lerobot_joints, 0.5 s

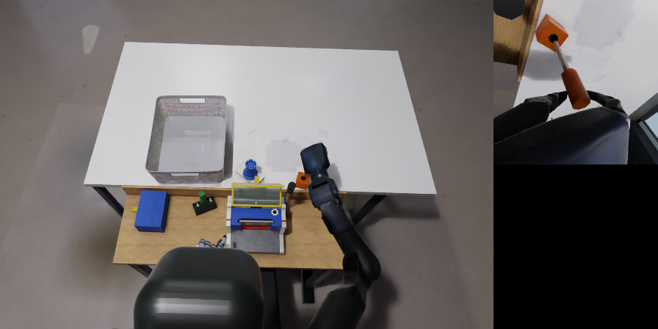R joints -45 -37 22 -5 -72 2 49, 570 -278 189, 44 -20 -88, 84 44 32, 24, tips -18 97 165, -19 139 179, -22 93 113, -40 97 114, -58 100 109. L joints 8 5 -27 -5 107 5 49, 320 14 81, 88 -37 -30, 15 -38 91, 26, tips -11 110 156, -12 160 164, 3 107 105, 22 112 108, 41 115 108. Camera 29 -47 1141, 48 -1 -88, 2 -100 2
{"right_j1.pos": -45.1, "right_j2.pos": -36.8, "right_j3.pos": 22.2, "right_j4.pos": -4.6, "right_j5.pos": -71.8, "right_j6.pos": 2.2, "right_j7.pos": 49.1, "right_grip.pos": 31, "right_thumb_x.pos": -17.6, "right_thumb_y.pos": 96.7, "right_thumb_z.pos": 165.4, "right_index_x.pos": -18.5, "right_index_y.pos": 138.8, "right_index_z.pos": 178.5, "right_middle_x.pos": -21.8, "right_middle_y.pos": 92.9, "right_middle_z.pos": 113.3, "right_ring_x.pos": -40.2, "right_ring_y.pos": 97.2, "right_ring_z.pos": 113.7, "right_little_x.pos": -57.9, "right_little_y.pos": 99.6, "right_little_z.pos": 108.7, "left_j1.pos": 7.9, "left_j2.pos": 5.4, "left_j3.pos": -26.9, "left_j4.pos": -4.7, "left_j5.pos": 107.5, "left_j6.pos": 4.5, "left_j7.pos": 49.0, "left_grip.pos": 33, "left_thumb_x.pos": -11.4, "left_thumb_y.pos": 109.8, "left_thumb_z.pos": 155.6, "left_index_x.pos": -11.7, "left_index_y.pos": 160.5, "left_index_z.pos": 163.8, "left_middle_x.pos": 2.7, "left_middle_y.pos": 107.1, "left_middle_z.pos": 105.1, "left_ring_x.pos": 22.4, "left_ring_y.pos": 112.0, "left_ring_z.pos": 107.6, "left_little_x.pos": 40.7, "left_little_y.pos": 114.7, "left_little_z.pos": 108.5}

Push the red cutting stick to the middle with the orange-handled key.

{"right_j1.pos": -44.7, "right_j2.pos": -36.8, "right_j3.pos": 22.3, "right_j4.pos": -3.9, "right_j5.pos": -72.1, "right_j6.pos": 2.5, "right_j7.pos": 48.7, "right_grip.pos": 0, "right_thumb_x.pos": -17.6, "right_thumb_y.pos": 96.7, "right_thumb_z.pos": 165.5, "right_index_x.pos": -18.5, "right_index_y.pos": 138.9, "right_index_z.pos": 178.5, "right_middle_x.pos": -21.8, "right_middle_y.pos": 92.9, "right_middle_z.pos": 113.3, "right_ring_x.pos": -40.2, "right_ring_y.pos": 97.2, "right_ring_z.pos": 113.7, "right_little_x.pos": -57.9, "right_little_y.pos": 99.6, "right_little_z.pos": 108.7, "left_j1.pos": 7.9, "left_j2.pos": 5.4, "left_j3.pos": -26.9, "left_j4.pos": -4.7, "left_j5.pos": 107.5, "left_j6.pos": 4.5, "left_j7.pos": 49.0, "left_grip.pos": 40, "left_thumb_x.pos": -11.4, "left_thumb_y.pos": 109.9, "left_thumb_z.pos": 155.6, "left_index_x.pos": -11.7, "left_index_y.pos": 160.4, "left_index_z.pos": 163.8, "left_middle_x.pos": 2.7, "left_middle_y.pos": 107.1, "left_middle_z.pos": 105.1, "left_ring_x.pos": 22.4, "left_ring_y.pos": 112.0, "left_ring_z.pos": 107.6, "left_little_x.pos": 40.7, "left_little_y.pos": 114.7, "left_little_z.pos": 108.5}
